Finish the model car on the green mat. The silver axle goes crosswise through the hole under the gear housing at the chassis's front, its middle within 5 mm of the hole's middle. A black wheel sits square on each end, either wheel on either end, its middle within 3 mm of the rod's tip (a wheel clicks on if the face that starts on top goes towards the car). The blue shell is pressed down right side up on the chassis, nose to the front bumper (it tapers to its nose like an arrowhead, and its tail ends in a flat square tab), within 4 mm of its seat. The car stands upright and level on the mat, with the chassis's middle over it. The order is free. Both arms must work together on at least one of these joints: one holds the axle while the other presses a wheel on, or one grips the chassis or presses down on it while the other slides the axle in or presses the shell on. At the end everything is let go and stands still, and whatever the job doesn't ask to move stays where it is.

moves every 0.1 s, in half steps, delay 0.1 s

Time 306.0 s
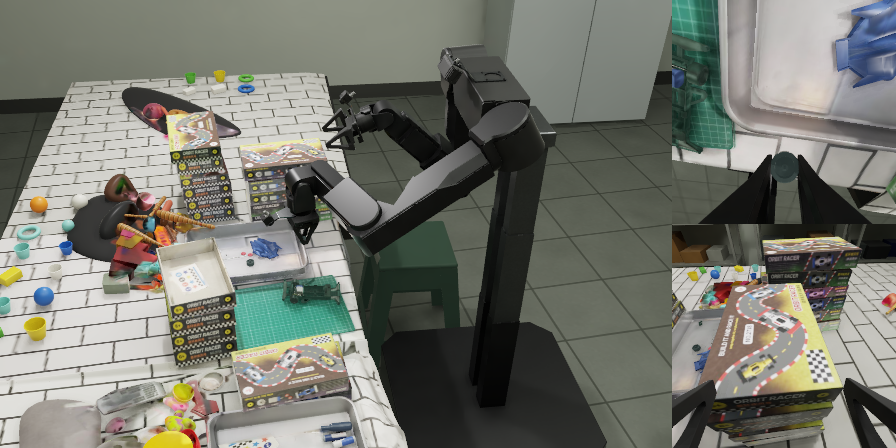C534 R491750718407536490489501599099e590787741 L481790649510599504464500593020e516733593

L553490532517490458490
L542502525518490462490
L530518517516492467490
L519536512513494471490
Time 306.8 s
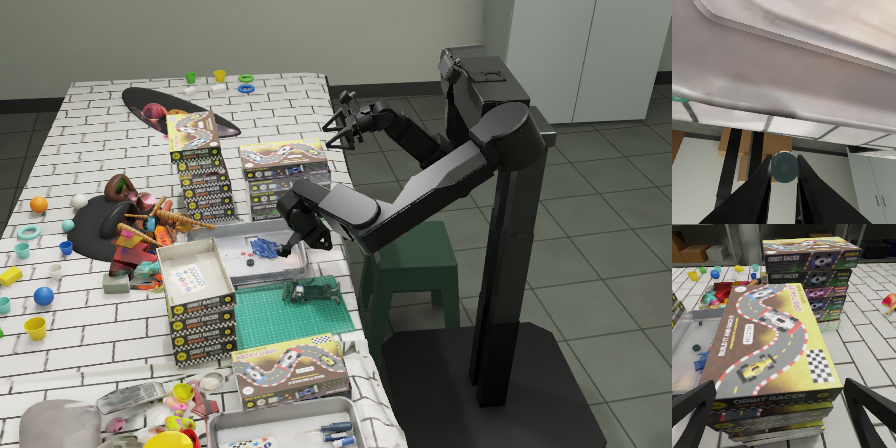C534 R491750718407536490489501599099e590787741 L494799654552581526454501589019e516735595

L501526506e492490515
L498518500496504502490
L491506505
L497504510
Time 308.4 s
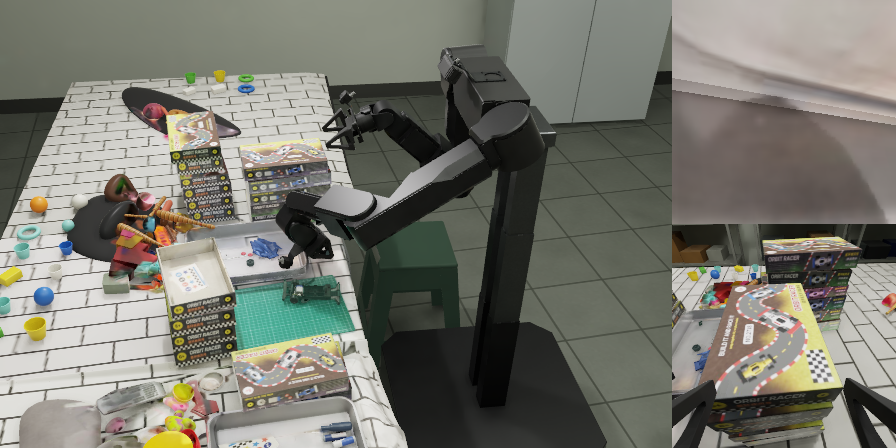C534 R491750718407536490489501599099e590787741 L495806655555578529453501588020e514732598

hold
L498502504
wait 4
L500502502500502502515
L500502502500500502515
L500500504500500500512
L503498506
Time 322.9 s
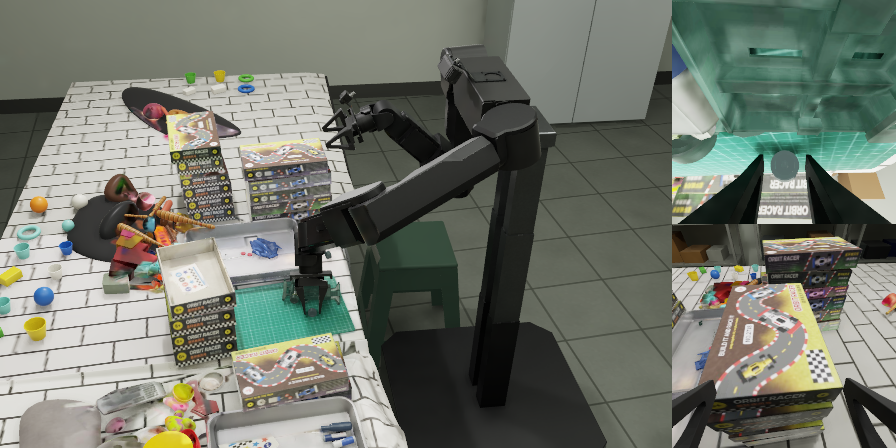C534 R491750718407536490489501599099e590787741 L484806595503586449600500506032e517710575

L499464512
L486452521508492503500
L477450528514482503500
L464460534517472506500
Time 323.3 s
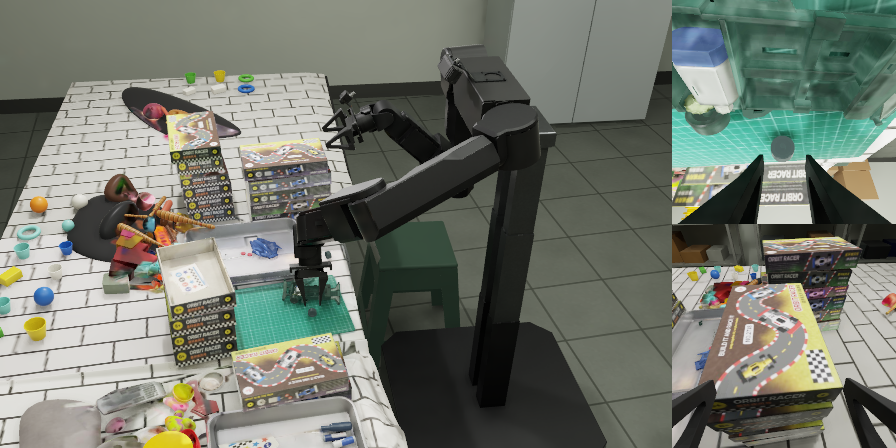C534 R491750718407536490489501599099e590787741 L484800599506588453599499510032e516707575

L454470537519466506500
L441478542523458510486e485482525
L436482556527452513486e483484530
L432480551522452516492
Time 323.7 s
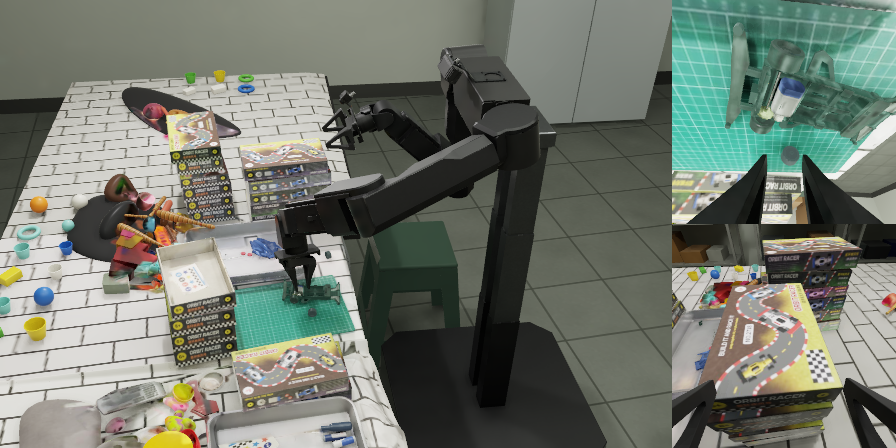C534 R491750718407536490489501599099e590787741 L477796609513595472593499537023e515705576

L435488547522450516500
L440494554524450519500
L446506559524450519500
L453508563522454518500
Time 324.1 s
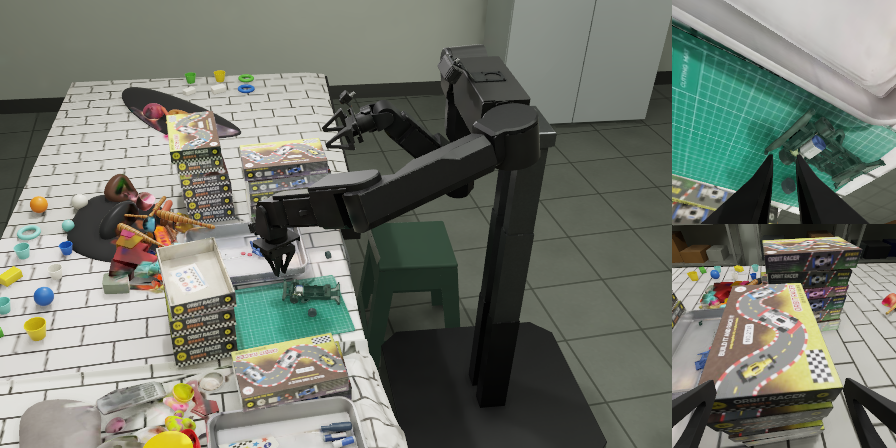C534 R491750718407536490489501599099e590787741 L462793620503600494570502571018e514706580

L449506561520452522500
L451502563520454524500
L453504563518454524500
L455506568516454524500
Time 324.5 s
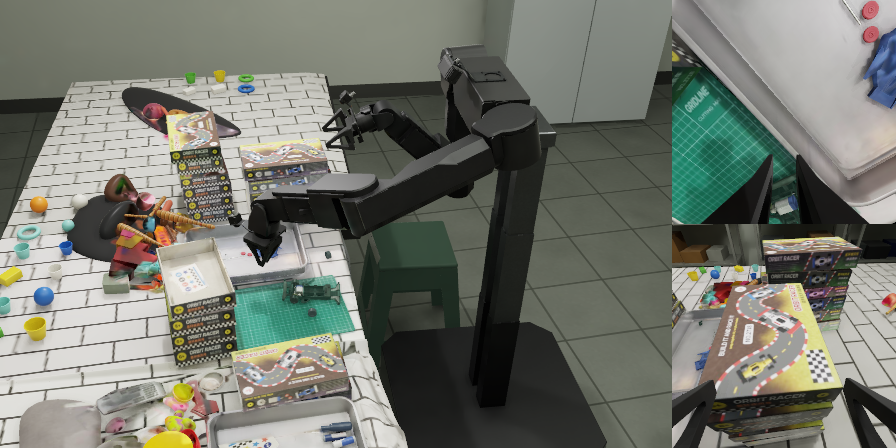C534 R491750718407536490489501599099e590787741 L451793629486599504544503590018e512711584

L454508572513456526500
L454514570509454525500
L453520563507452525500
L460530556504458523500
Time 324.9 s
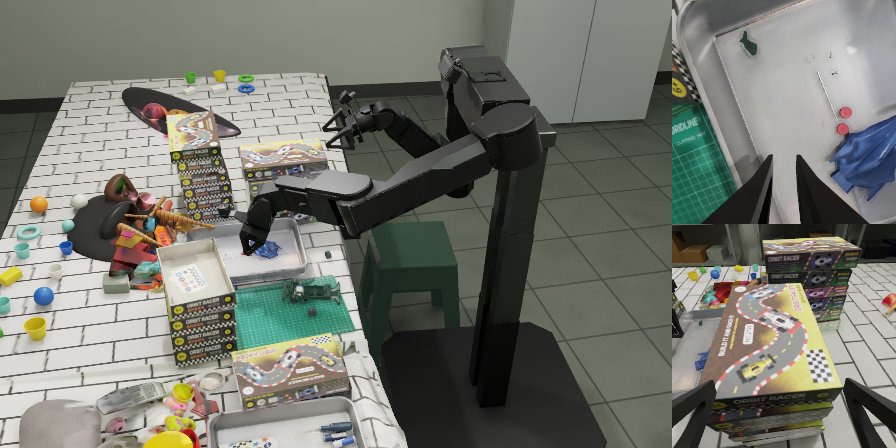C534 R491750718407536490489501599099e590787741 L440793642463593502510502599018e510718595

L467536549502464518500
L473538531501470514500
L476538520499474510500
L481532506497480508500
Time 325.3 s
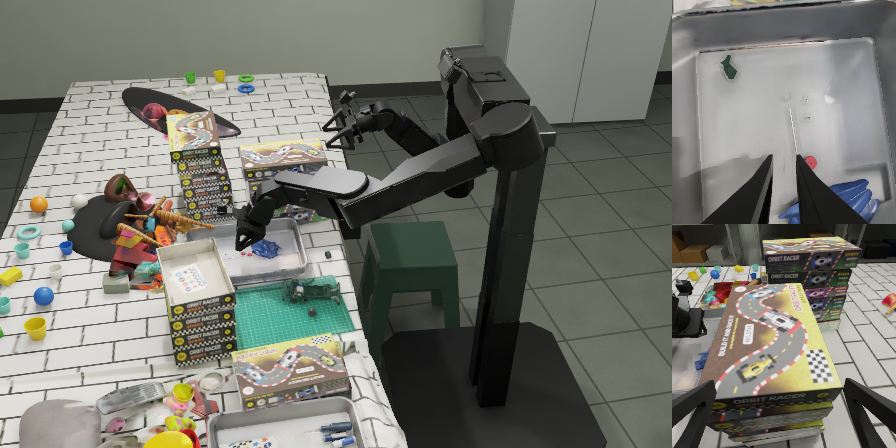C534 R491750718407536490489501599099e590787741 L433798652450587494488499599018e509726611

L488526503497484506500
L492518497498488502500
L496514498498492500500
L498508498
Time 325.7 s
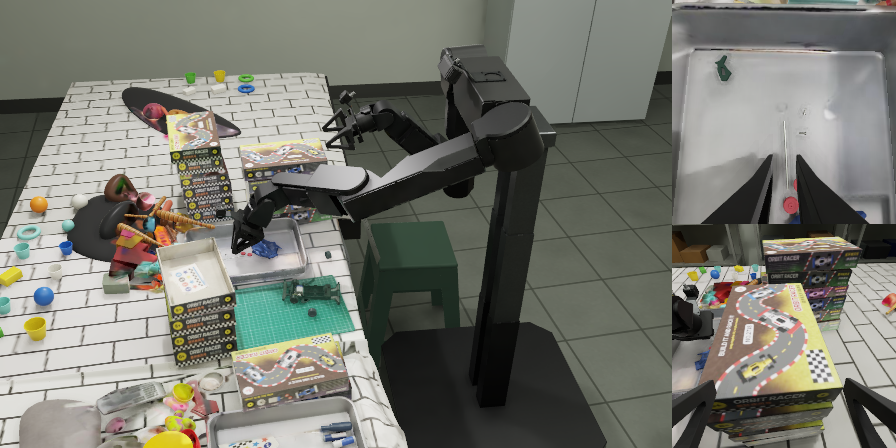C534 R491750718407536490489501599099e590787741 L430801653448584489479500598018e510729620

L502508498
L502508498
L504508500
L502504500
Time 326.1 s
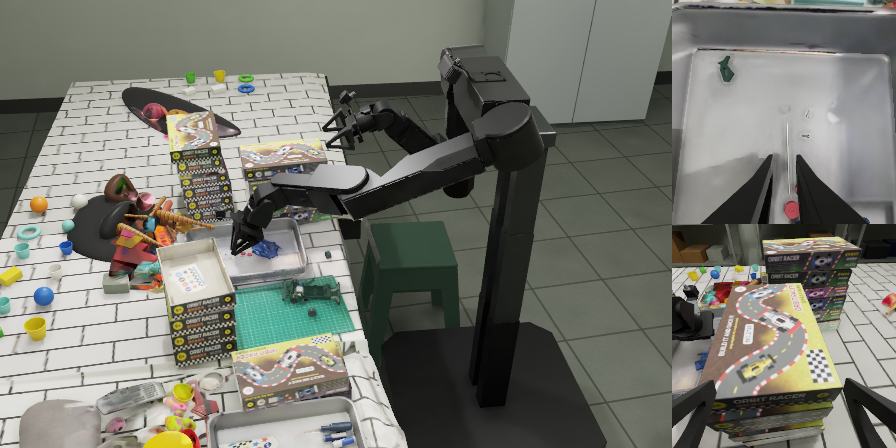C534 R491750718407536490489501599099e590787741 L430802653448584488477500597018e510729621

hold
hold
hold
hold
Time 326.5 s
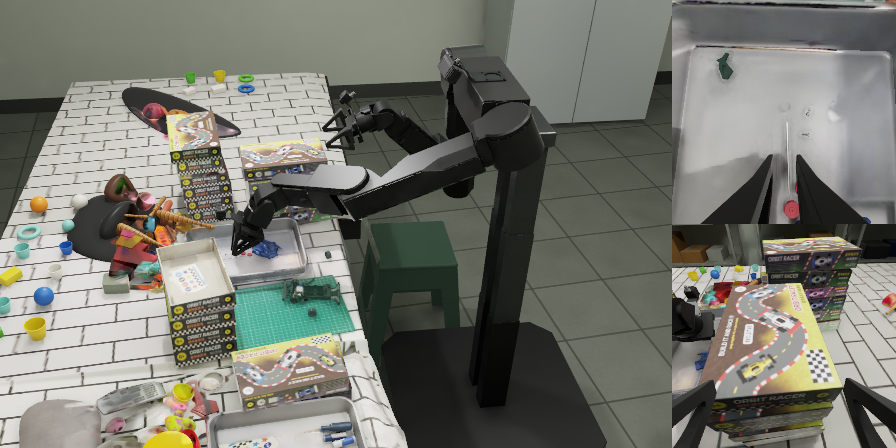C534 R491750718407536490489501599099e590787741 L430803653448584487477500597018e510730622

hold
L504504502
L506510503
L508510505
L510512505
L509510507
L507508507
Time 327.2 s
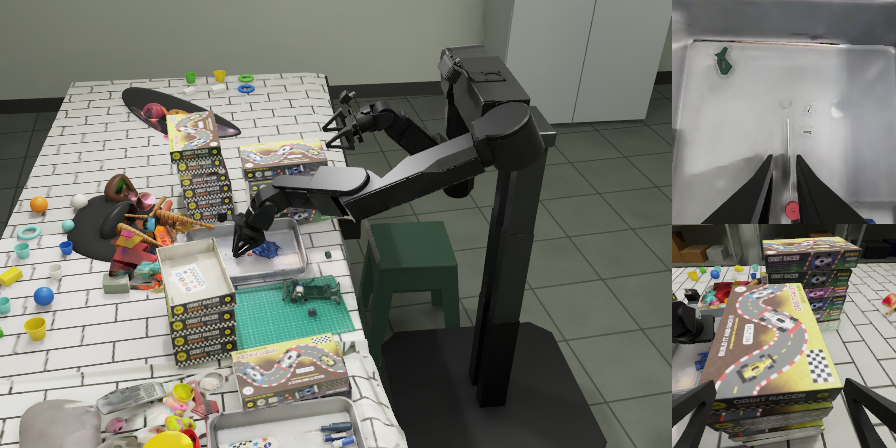C534 R491750718407536490489501599099e590787741 L431804653448584487477501597018e511731622

L505506509
L503500508
L501498506
L501500506
L501500506
L501500506
L502500504
hold
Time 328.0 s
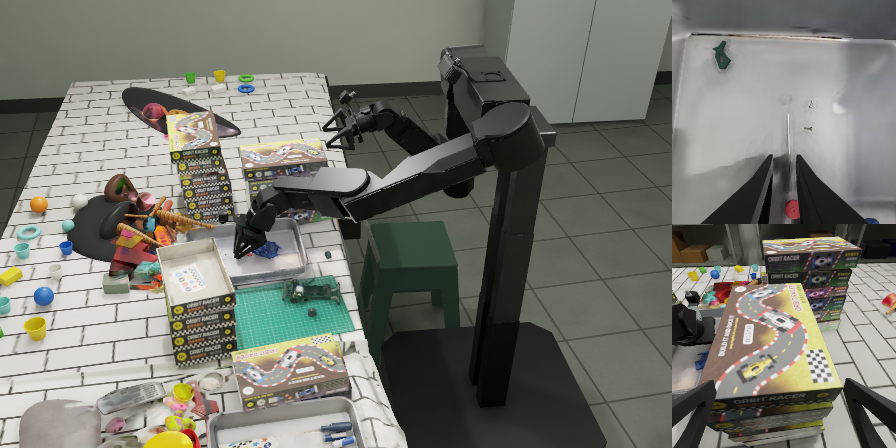C534 R491750718407536490489501599099e590787741 L431805653448584487477501597018e511731622

hold
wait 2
L502502500
L502506500
L504508500
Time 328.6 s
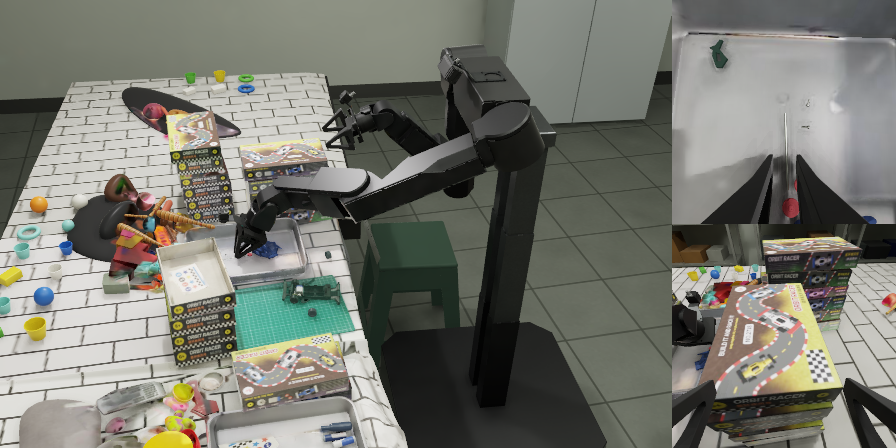C534 R491750718407536490489501599099e590787741 L432805654448584488477500597018e511731622

L504510498
L504508500
L504508500
L504508500
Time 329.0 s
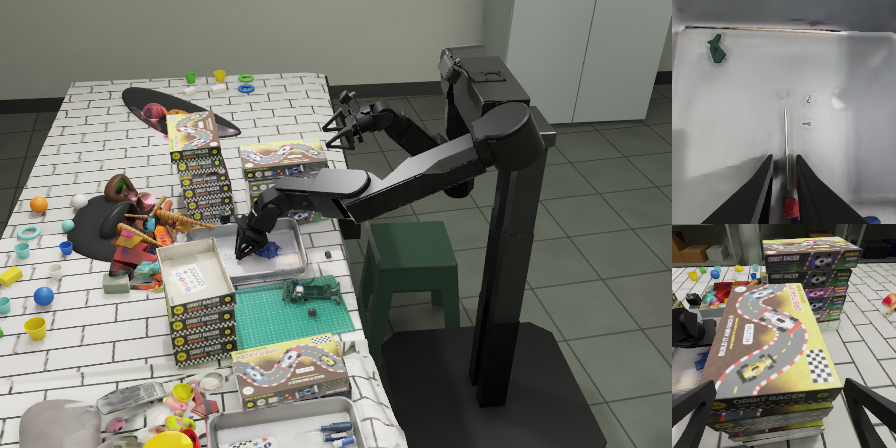C534 R491750718407536490489501599099e590787741 L432806654448584488477500597018e511732622

L504508500
L504508498
L504508498
L504508500
L504506498
L504506498
L504506498
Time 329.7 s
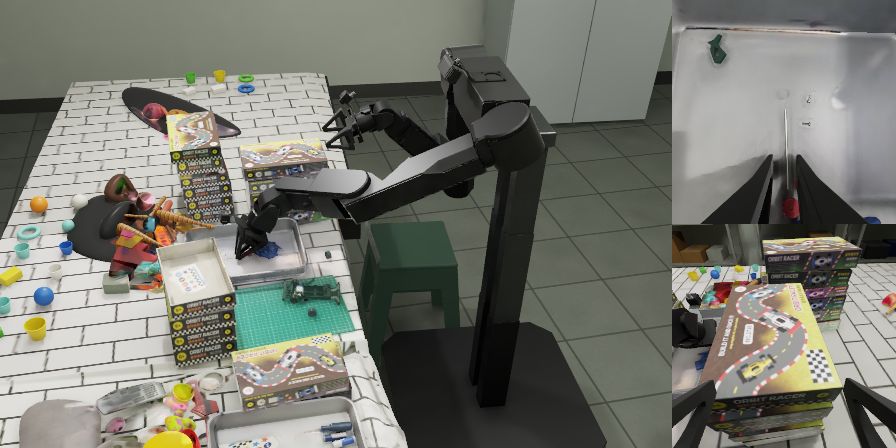C534 R491750718407536490489501599099e590787741 L432806654447584487477501597018e511732622

L504506498
L504506498
L504506498
L504506498
L504506500
L504506500
L504506498
L502504498
L502506500
L502506498500500500495
L504506498500500500495
L500500496500500500493
L498494498500500498495
L492482495500500498495
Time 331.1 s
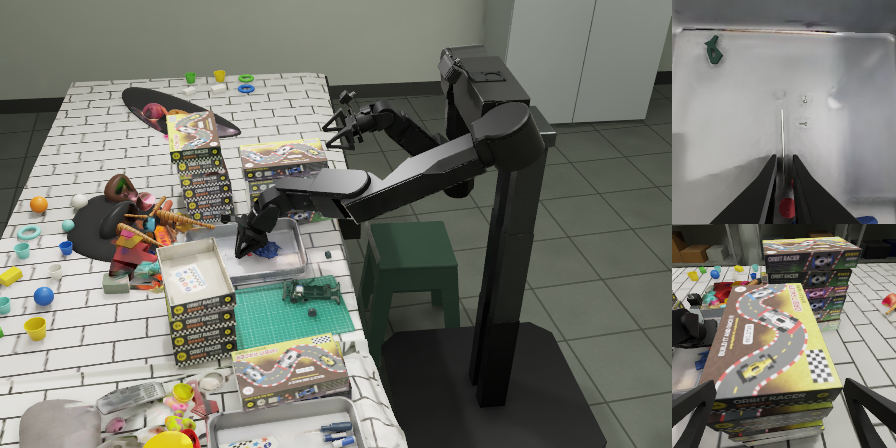C534 R491750718407536490489501599099e590787741 L432806655447584488478500598011e511732622

L485468494500498500495
L487448489500502502495
L492428485500506504500
L510422463499522508500
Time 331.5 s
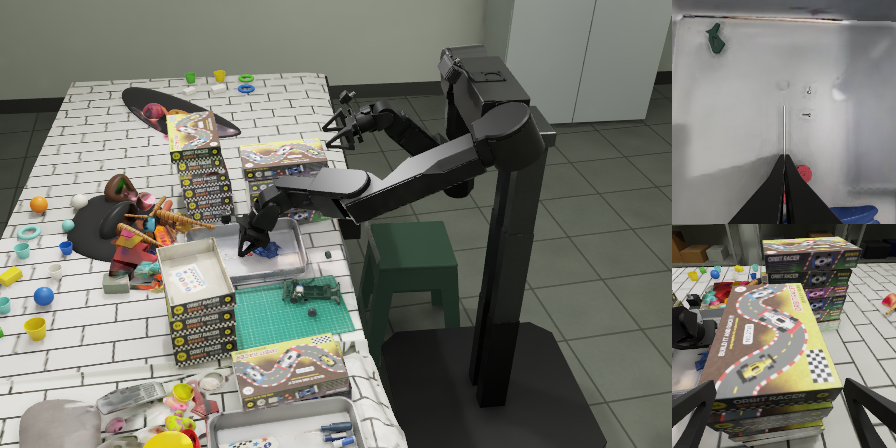C534 R491750718407536490489501599099e590787741 L435806654451587488477501597001e511732618

L528424447501534512500
L558436430501544510500
L576442428499552508500
R510502477502492498495 L575442438501560508500
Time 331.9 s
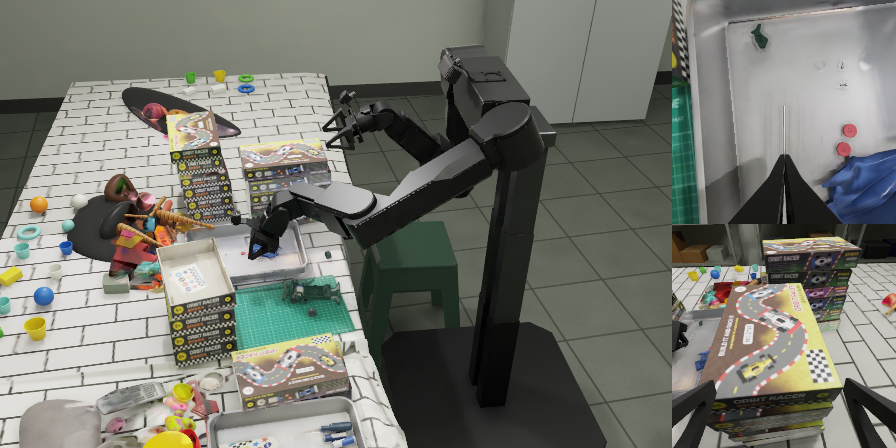C534 R491750718407536490489501599099e590787741 L445799641449586499498500600000e515729592

R523502454502486496495 L569444441501562508500e557452357
R536498429500478496492e512506477 L557454438499560508500e561454380
R545498416498476496492 L553468437501558506500
R555498399498472496492 L547472437499556506500
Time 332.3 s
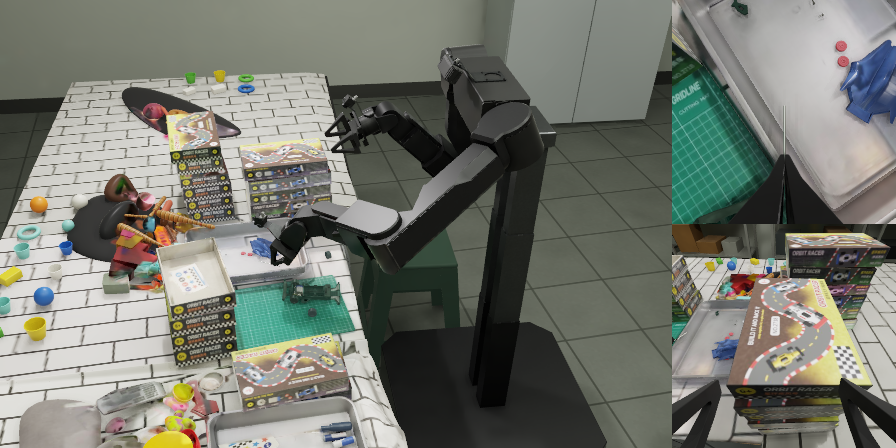C534 R495751709410539481479500598089e590788739 L460796630454586523542498591000e526722565

R560498388501466494492 L541466432497554508500
R555512383501464492492 L536464429497554510500
R544526384503464492492 L540470430499554506500
R530558391505464486492 L534474423497550506500e541460458
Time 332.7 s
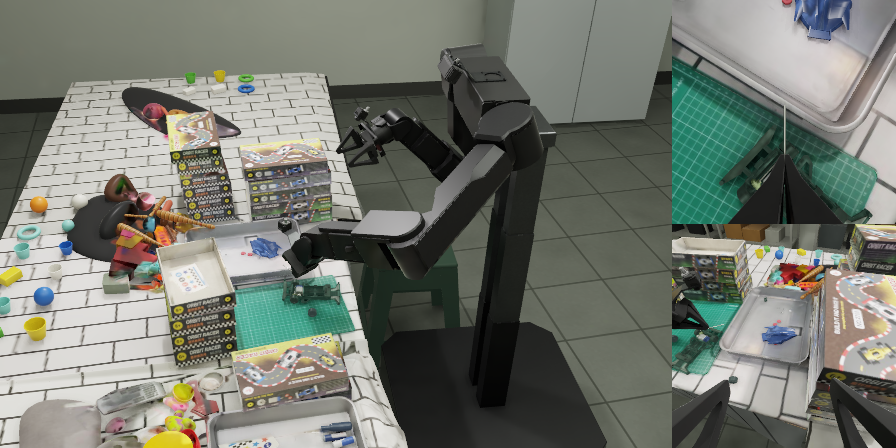C534 R505752688418543461457500590076e592789732 L474794621468585542577497564000e536715552

R513580397508466481492 L527476414495548508500e536464464
R502600404510468479492e477500504 L529478419499548508500
R500600401510468481492e468500503 L527478420499548508500
R503606412514470483492 L520492424499540506500
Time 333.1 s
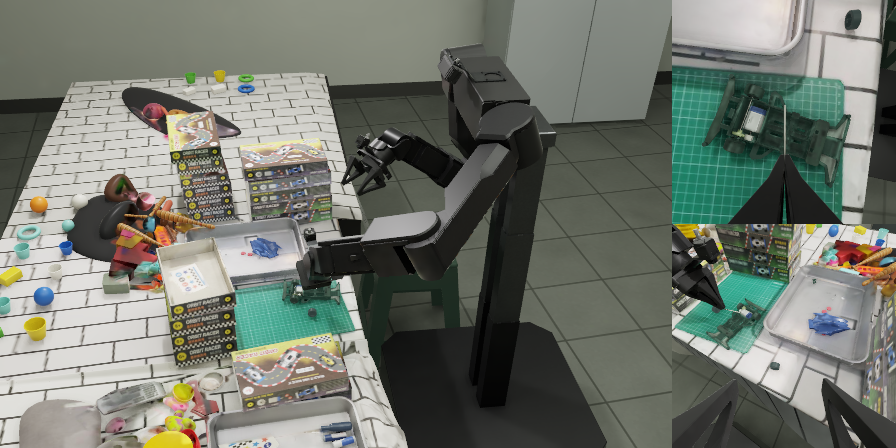C534 R508765668433552447438501578063e591789730 L487795609488585552596498526000e542710546

R502610422516474484492 L520510428497532506500
R505608438516482484492 L512520443498520504500
R501596450513486487492 L508520459500512502500
R504574460509490491492 L505524470498506502500
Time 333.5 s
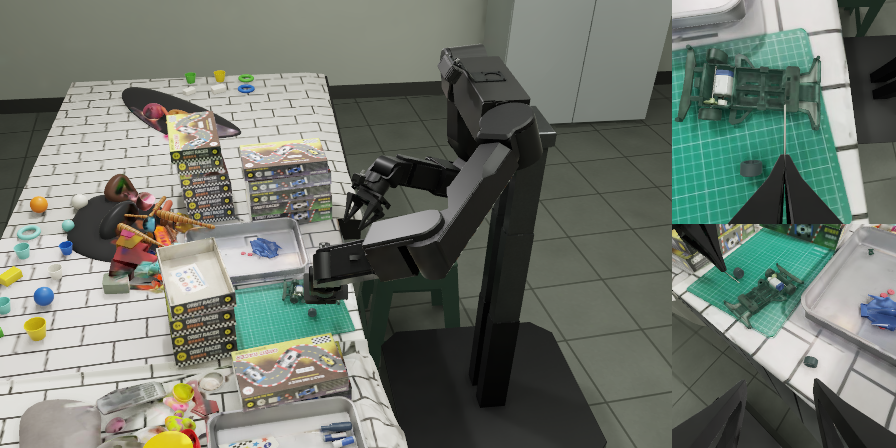C534 R509784654448562442426501567049e587789730 L493798598498585553600500503000e543709545

R504560466507492493492 L500520484500500502500
R503542472505492494492e482500502 L493510491
R500534480504494496492e479500506 L490504495
R497518488502496500492 L488496497
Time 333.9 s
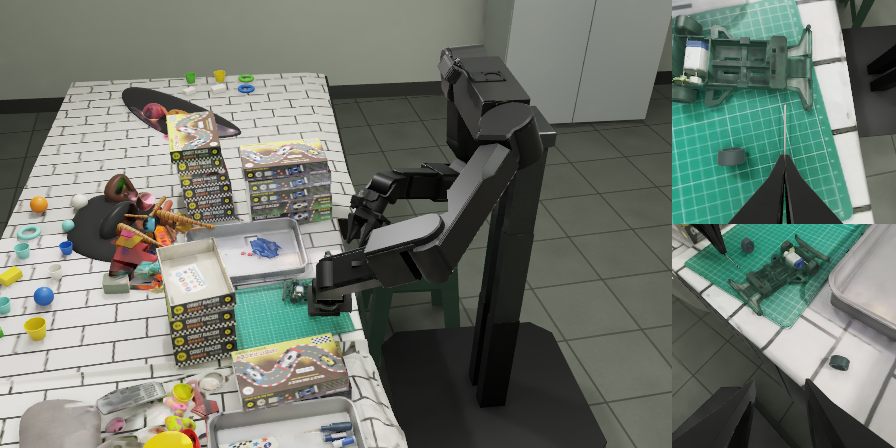C534 R510794648453566442423501563036e585790729 L495804595500585553600499501001e543711545

R500514500502498498492 L490494499
R500510502502500498492 L488492497
R498506502502500500492 L490492497
R500506500502500500492 L490490497
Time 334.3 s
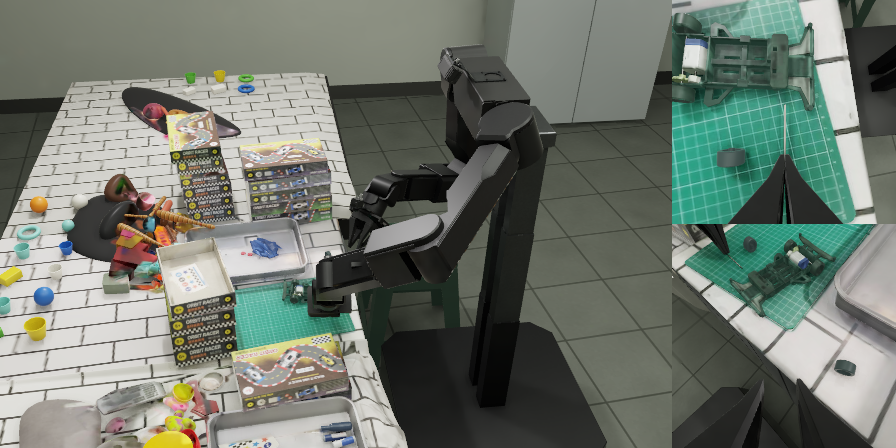C534 R510795647454566441422501563023e584790729 L495804595500585553600499501001e543712545

R500506500502498498492 L490490499
R500506500502498500492 L488490499
R498504502502500500494 L490492499
L490492499
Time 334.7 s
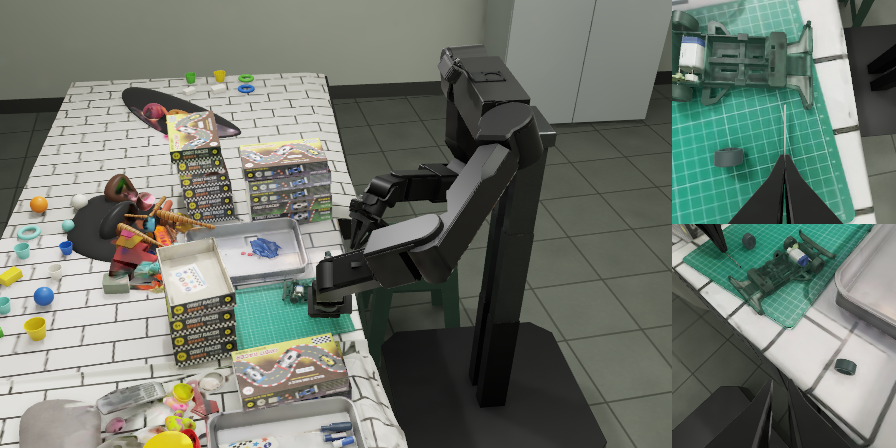C534 R510796647454567442422501563010e584790729 L495804595500585553600499501001e543712545

L492492499
L496496500
hold
hold
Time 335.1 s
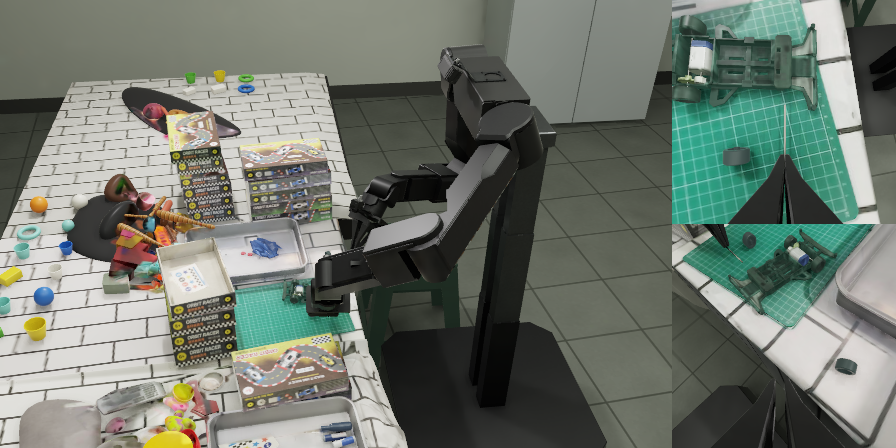C534 R510796647454567442422501563007e584789729 L494803595499585553600500501001e543711546

hold
L498502504
L497504508498500500500
L497508510496500500500
L499508514496500498500
L503506510
L503502506
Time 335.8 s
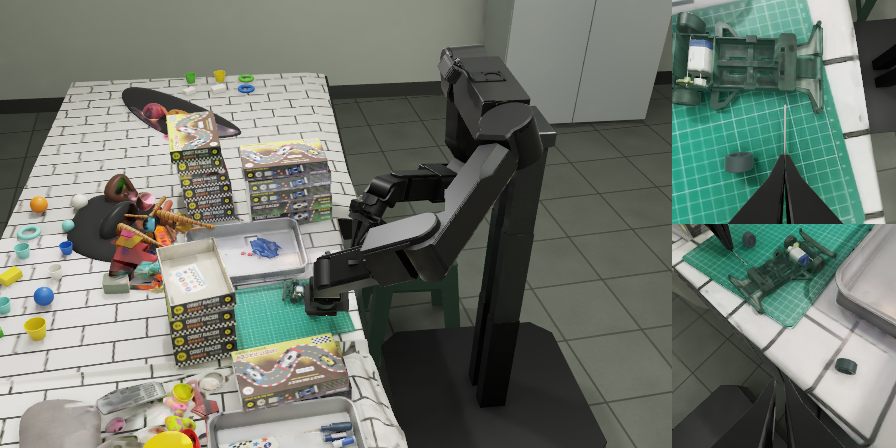C534 R510796648454567442422501563007e584789729 L493805596499586550600500501001e542712547

hold
hold
L502500504502502500500
L501500508
L501502508
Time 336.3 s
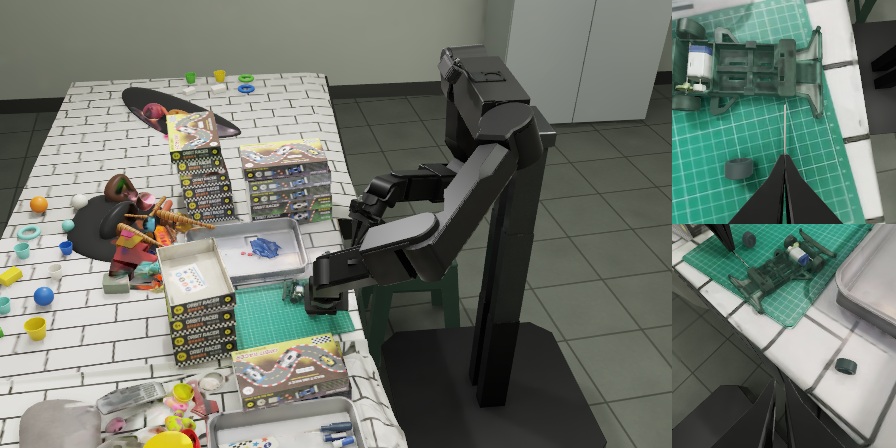C534 R510796647454567442422501563007e584789729 L493805597499586551600500501001e541712547

L501502514
L501502512
L503500510
L503502506
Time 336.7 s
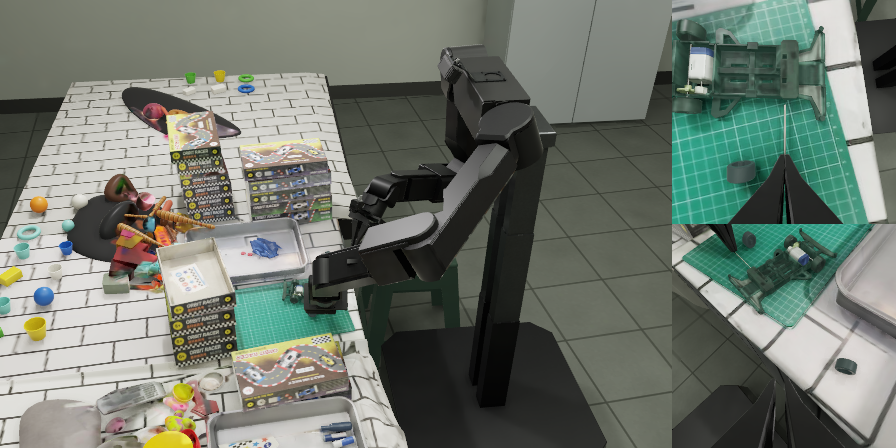C534 R510796647454567442422501563007e584789729 L493805597499586550600501501001e541712547

L503500506
L503502506
L503500506
L503500506
L503502506
L503500506
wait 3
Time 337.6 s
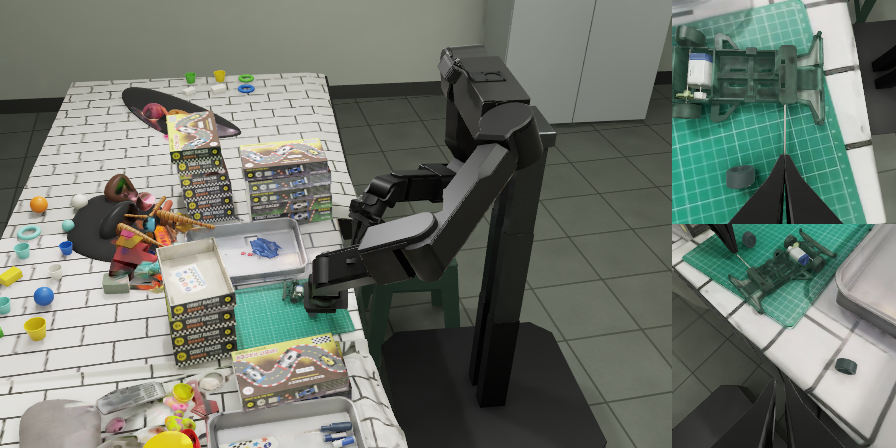C534 R510796647454567442422501563007e584789729 L493805598500586551600500500001e540712547

hold
L500502498
L500504498
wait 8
L502504498
L502504498
hold
hold
